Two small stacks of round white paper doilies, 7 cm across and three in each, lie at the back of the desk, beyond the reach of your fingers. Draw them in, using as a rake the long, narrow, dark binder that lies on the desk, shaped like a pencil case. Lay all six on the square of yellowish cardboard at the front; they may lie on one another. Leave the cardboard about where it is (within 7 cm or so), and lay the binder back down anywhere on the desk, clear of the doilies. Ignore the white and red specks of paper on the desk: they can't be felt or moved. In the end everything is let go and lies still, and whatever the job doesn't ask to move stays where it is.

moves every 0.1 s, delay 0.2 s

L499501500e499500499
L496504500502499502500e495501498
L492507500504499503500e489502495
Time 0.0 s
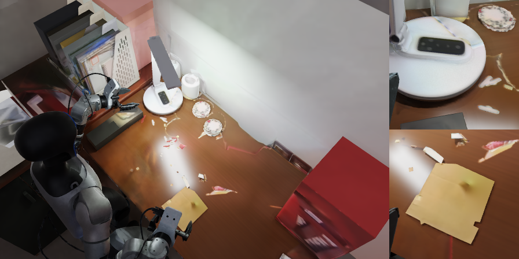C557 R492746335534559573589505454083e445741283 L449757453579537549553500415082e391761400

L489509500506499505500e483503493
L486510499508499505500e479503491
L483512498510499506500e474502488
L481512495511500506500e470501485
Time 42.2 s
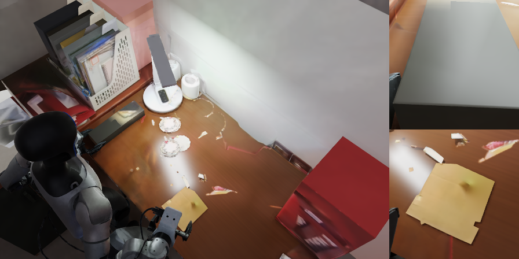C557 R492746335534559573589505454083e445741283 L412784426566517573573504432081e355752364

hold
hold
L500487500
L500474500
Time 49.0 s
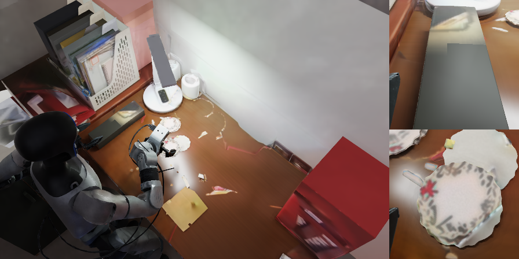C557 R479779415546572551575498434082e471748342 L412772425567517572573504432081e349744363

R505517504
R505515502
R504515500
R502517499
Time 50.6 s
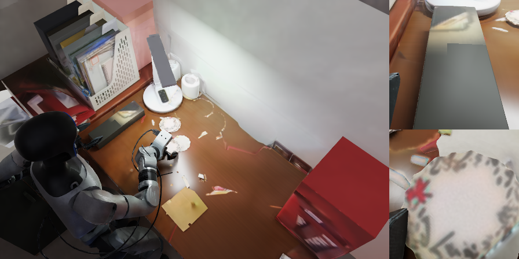C557 R482791418549570552574498433065e467750344 L412772425567517572573504432081e349744363

R495510495497499502460
R495510495497499502460
R495504495497499502490
R496497494497498502490
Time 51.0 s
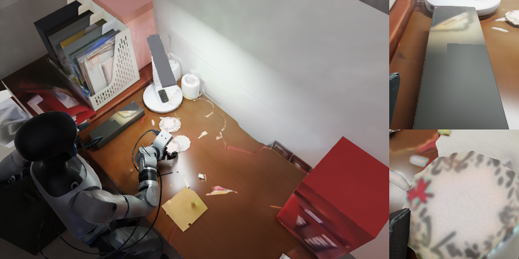C557 R482791418549570552574498432065e467750343 L412772425567517572573504432081e349744363

R496491495
R498486497
R502482499
R503485501
R503485500
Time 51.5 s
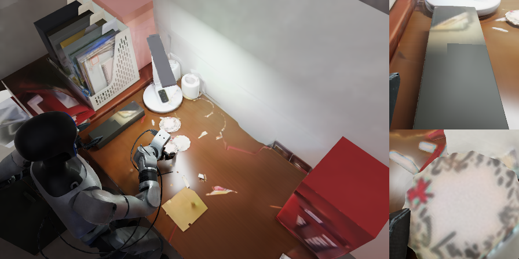C557 R480789417546573551576498435065e469750343 L412772425567517572573504432081e349744363

R504483498
R504480497
R504480498
R503486499
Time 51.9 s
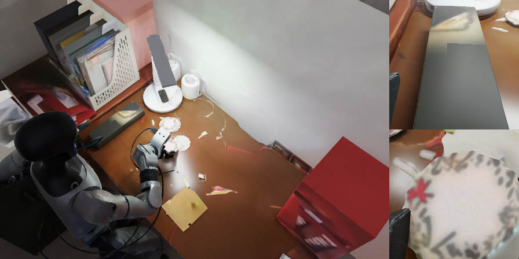C557 R480784416546573551576498435065e470749342 L412772425567517572573504432081e349744363

R503491501
R503495501
R504496501
R504495501
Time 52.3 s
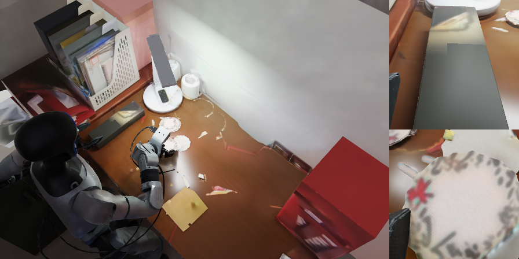C557 R480782415545573551576498435065e471748342 L412772425567517572573504432081e349744363

R504496501
R503496501
R502498501
R501498501
hold
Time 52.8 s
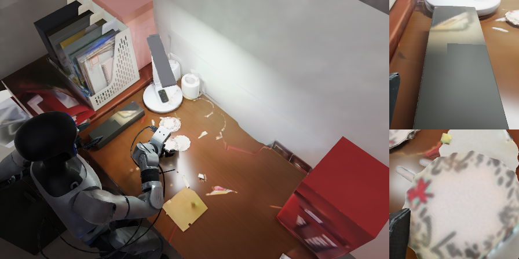C557 R481781415546573551576498435065e471748342 L412772425567517572573504432081e349744363

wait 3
R503501497501502500490e500501496
R511504486501505500490e503503486
R521509471502510501490e505505472
R529512455503514502490e507504459
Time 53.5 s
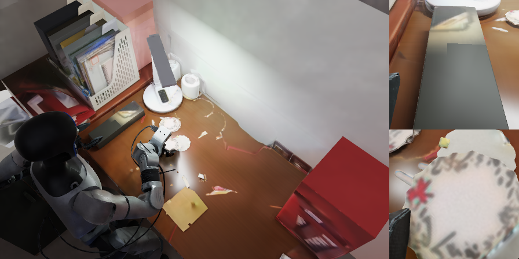C557 R482781414547572551574499432065e472748338 L412772425567517572573504432081e349744363

R531510444504516502490e506501449
R528506437504517501490e504495443
R521501434503516501490e501489442
R515496433502514500490e498482443
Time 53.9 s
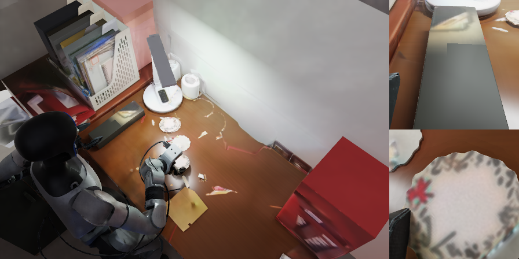C557 R495786392557572540558500419065e473748322 L412772425567517572573504432081e349744363

R508492437501511500490e496476447
R501489446501508500490e495473456
R496489457501506500490e495473466
R494491469500504500490e496477476
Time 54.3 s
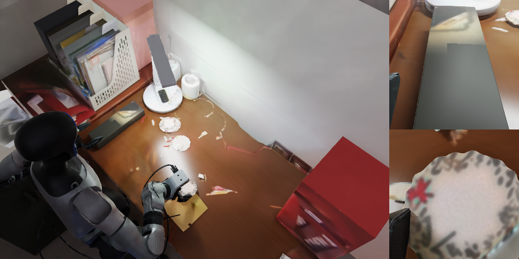C557 R501786370562572531546498411065e473742305 L412772425567517572573504432081e349744363

R495494481e497485486
R496499490e498493493
R498501494
R499502496
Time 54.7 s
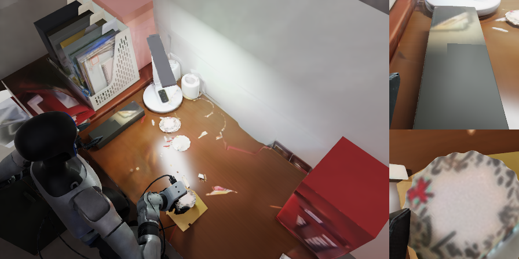C557 R499782360564572528542499409065e472735296 L412772425567517572573504432081e349744363

R499503496
R499503496
R499503495
R500503496
R500501498
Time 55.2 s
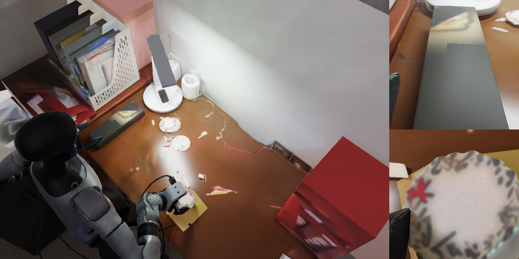C557 R499782359564572528541499409065e472735296 L412772425567517572573504432081e349744363

hold
hold
R500506499
R500512499
R501516499
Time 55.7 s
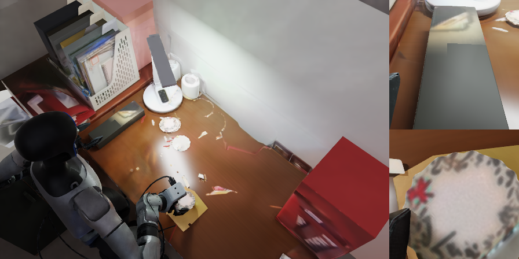C557 R499783359564572528541499409065e472735296 L412772425567517572573504432081e349744363

R500516499
R500514499
R500509499
R500506499
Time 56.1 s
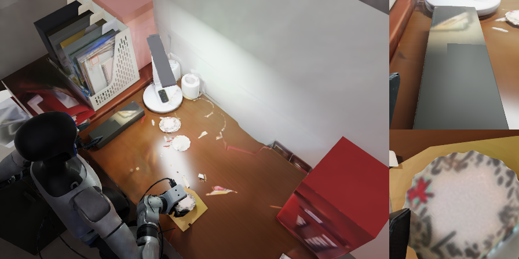C557 R499788359564572528541499409065e470738296 L412772425567517572573504432081e349744363

R499504500
R499504500
R499503500500500501517
R499502500500500501517
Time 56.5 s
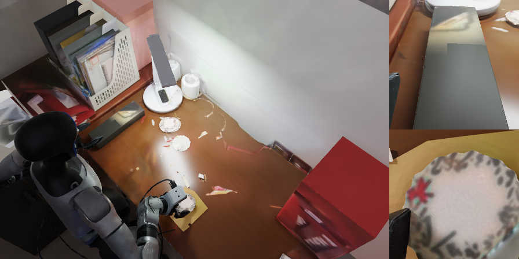C557 R499789359564572528541498409065e470739297 L412772425567517572573504432081e349744363

R499501500500500501514
hold
hold
hold
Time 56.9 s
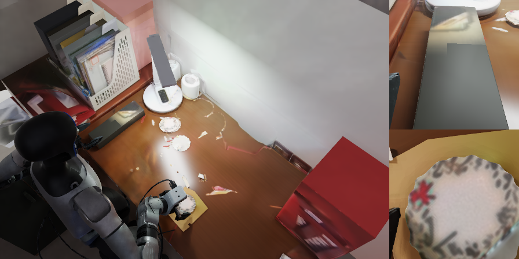C557 R499789359564572528541499409081e470739297 L412772425567517572573504432081e349744363

hold
R500494500
R500488500
R499483501
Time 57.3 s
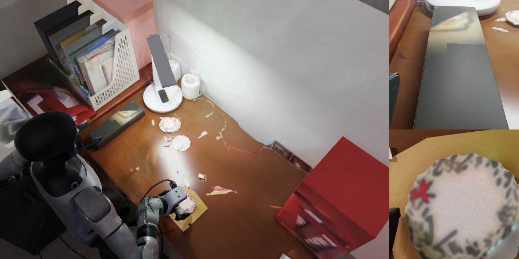C557 R499789358563572527541498409081e470738296 L412772425567517572573504432081e349744363

R500481502
R500481502
R500482502
R499488502
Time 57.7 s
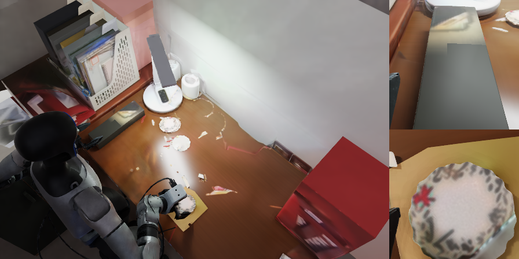C557 R499785358563573527541498409081e471735296 L412772425567517572573504432081e349744363

R500494502
R500497502
R501497501
R501497501
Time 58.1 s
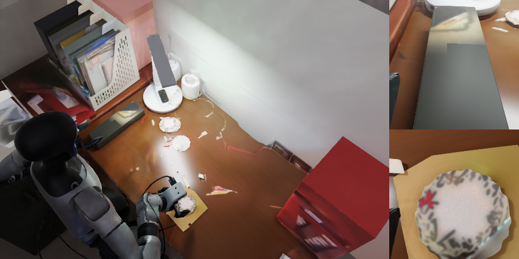C557 R499782358563573528541499409081e472733296 L412772425567517572573504432081e349744363

R501497501
hold
hold
hold
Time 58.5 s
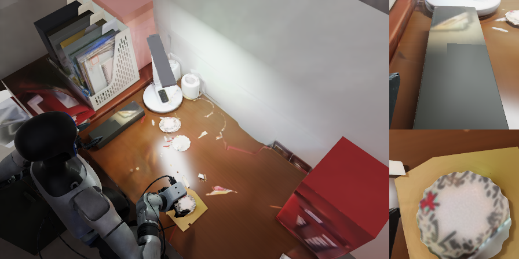C557 R499781359563573528541499409081e472733296 L412772425567517572573504432081e349744363

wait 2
R501500503500500499500e500503502
R506501512502498498500e501508506
R512502524503496496500e502515513
R518503535504494494500e504521521
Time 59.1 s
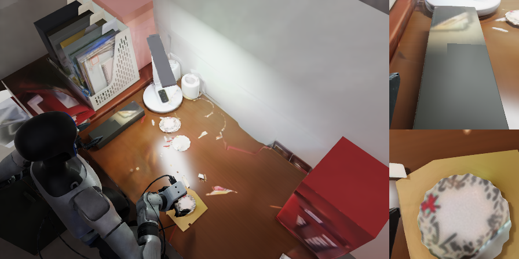C557 R499781360563572528542499409081e472734297 L412772425567517572573504432081e349744363

R520503545503492494500e505524530
R519503553502490494500e506524539
R515503560501488496500e506521547
R508503564499486497500e504517553
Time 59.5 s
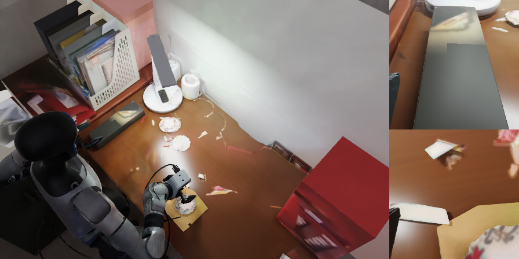C557 R504780378564566540551503414081e474742308 L412772425567517572573504432081e349744363

R499503565497485499500e502511557
R489502563495484501500e499504558
R481501558493484502500e496498556
R476501550492484502500e494494551
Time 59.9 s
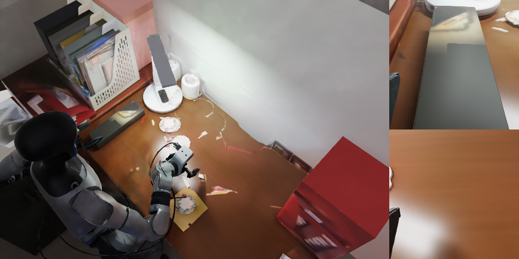C557 R502779404555565553567503426081e475747327 L412772425567517572573504432081e349744363

R475501540492485502500e493491543
R478501529493488501500e493491533
R484500518495492501500e495493521
R492499509497496500500e497496511
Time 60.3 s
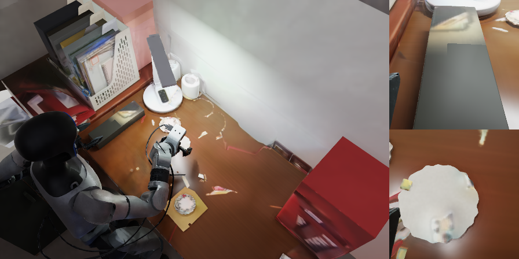C557 R494779419544570556578501438081e474746342 L412772425567517572573504432081e349744363

R497498505
R498497504
R498496505
R497496505
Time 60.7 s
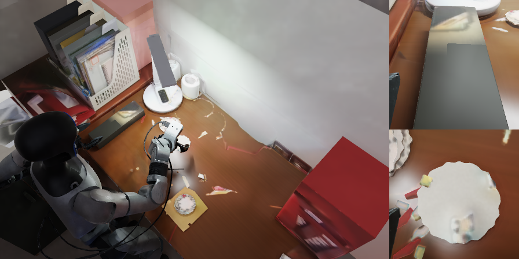C557 R491781421541573555581498441081e472744346 L412772425567517572573504432081e349744363

R497496505
R498497504
R499498502
hold
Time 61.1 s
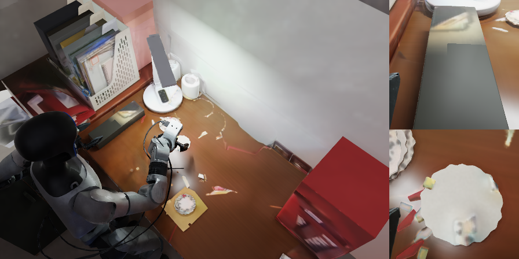C557 R490780422541572556581499442081e472744346 L412772425567517572573504432081e349744363

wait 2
R500506501
R501512502
R503516502
R504518502
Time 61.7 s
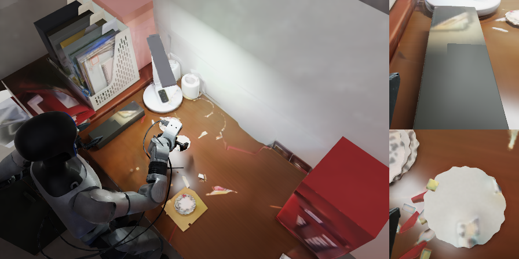C557 R490781423540572556582499443081e472744347 L412772425567517572573504432081e349744363

R503515501
R502515500
R501516499
R501516499
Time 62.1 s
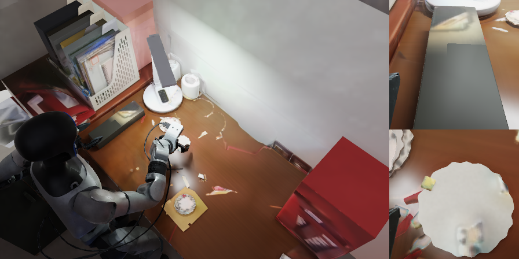C557 R491785423541572556582499442081e471745348 L412772425567517572573504432081e349744363

R501515498
R501513499
R501512498
R500512498
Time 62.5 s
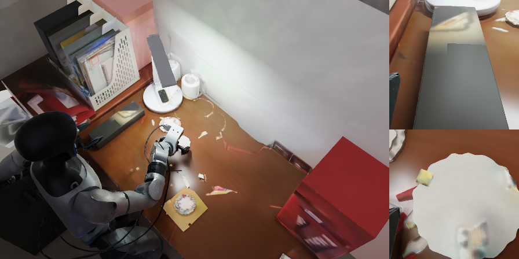C557 R491790424541572556582499442081e469746348 L412772425567517572573504432081e349744363

R500512498
R499513496
R498513494497500501460
R497513493496500502460
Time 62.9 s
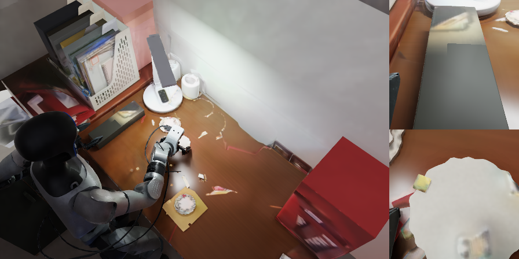C557 R492791425542569558581499442081e469746349 L412772425567517572573504432081e349744363

R494512493497499503460
R494512493497499503460
R493512494497499503460
R493512493496499503460
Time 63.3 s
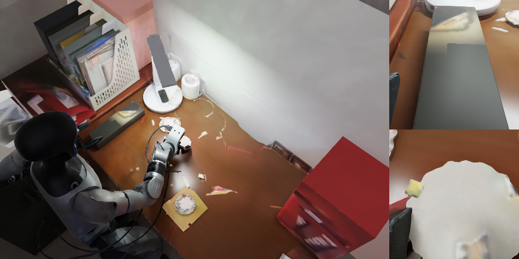C557 R493791425544569558581498441065e468746349 L412772425567517572573504432081e349744363

R494505493496499502490
R495499493497499502490
R494494494497500503490
R497489496
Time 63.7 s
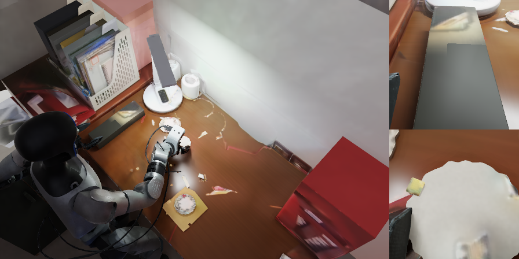C557 R492791424542570557582498442065e469746349 L412772425567517572573504432081e349744363

R500484498
R501480499
R501479499
R501478499
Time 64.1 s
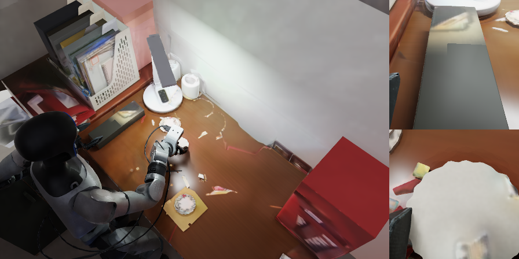C557 R491789422541573555582497442065e470746347 L412772425567517572573504432081e349744363

R501479498
R502483499
R501488500
R502493501
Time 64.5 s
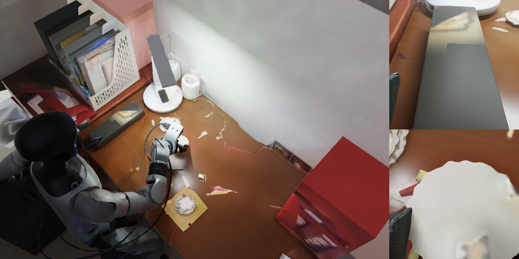C557 R491783421541573555582498443065e472745346 L412772425567517572573504432081e349744363

R502494502
R503495501
R503495501
R503495501
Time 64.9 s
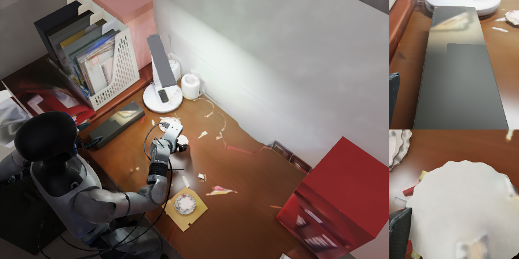C557 R491782421540573555582498443065e472745346 L412772425567517572573504432081e349744363

R502496502
R501497502
R501498501
hold
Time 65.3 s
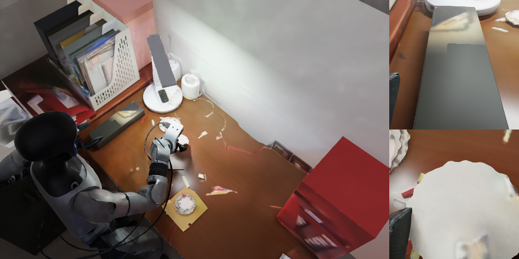C557 R491781421541573555581498442065e473745345 L412772425567517572573504432081e349744363

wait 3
R503500498501501500490e501501497
R509501490502504499490e503504489
R517503478504508499490e504507477
R522505464505512499490e505510465
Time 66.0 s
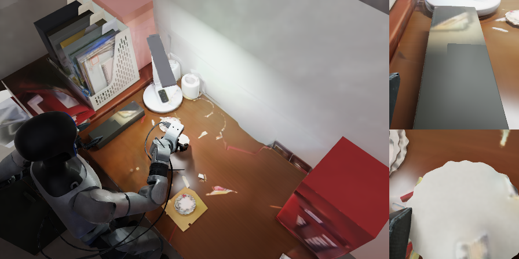C557 R493781420543571556580499440065e473745342 L412772425567517572573504432081e349744363

R524504454506515499490e504510456
R521501446506516498490e502507449
R516499440505517498490e500502445
R509497436504516498490e497496443
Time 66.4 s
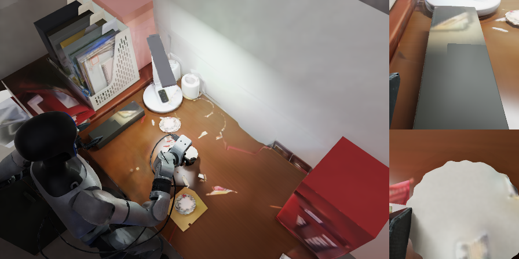C557 R503784402554568549568500427065e474747328 L412772425567517572573504432081e349744363

R500495435503515500490e494489444
R491493437501513501490e492484447
R485492444500512503490e491480454
R481492452499510504490e492478463
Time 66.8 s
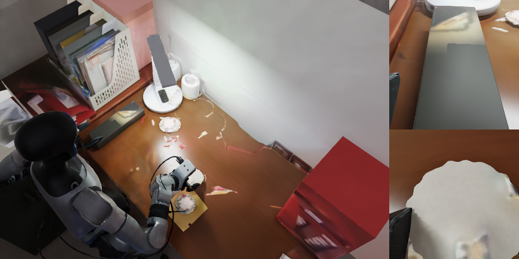C557 R506784380563567539554499416065e473746311 L412772425567517572573504432081e349744363

R480493460498508504490e493479471
R482495469498506504490e494482479
R487498480499504503490e496488487
R494500489499502502490e497494493
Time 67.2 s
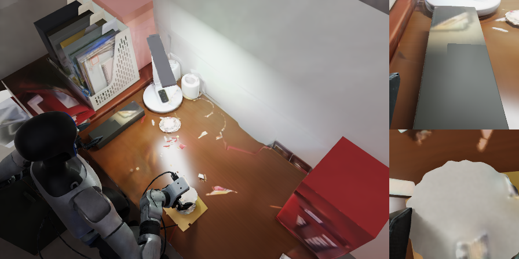C557 R500781361564571530543499410065e471738297 L412772425567517572573504432081e349744363

R497503494
R499504494
R499504495
R499504494
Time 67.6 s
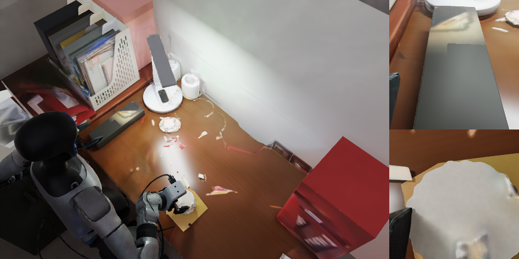C557 R499780360564571530542500409065e470736295 L412772425567517572573504432081e349744363

R499504494
R499503496
R500501498
hold
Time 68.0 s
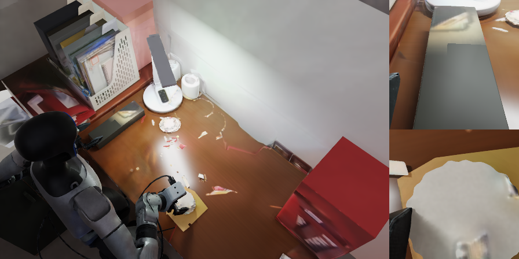C557 R498781359563572528542499409065e470736295 L412772425567517572573504432081e349744363

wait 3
R501506500
R501512500
R500516500
R499516499
R499514499
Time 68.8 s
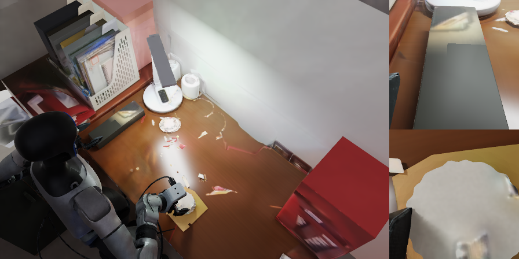C557 R499783359564572528541499409065e469737295 L412772425567517572573504432081e349744363

R499510500
R499506500
R499504501
R499503501
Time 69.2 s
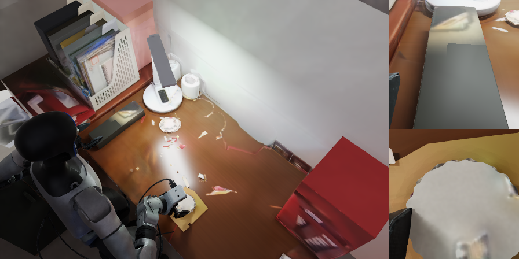C557 R499787358564572527541498409065e468739295 L412772425567517572573504432081e349744363

R498503501500500501517
R499502501501500500517
R499502501500500501514
R499501501
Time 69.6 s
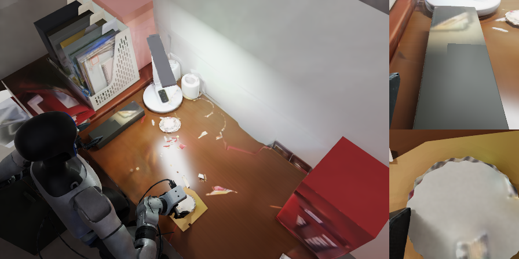C557 R499788358564572527541498409080e468740295 L412772425567517572573504432081e349744363

R498501501
R498501500
hold
R499494500
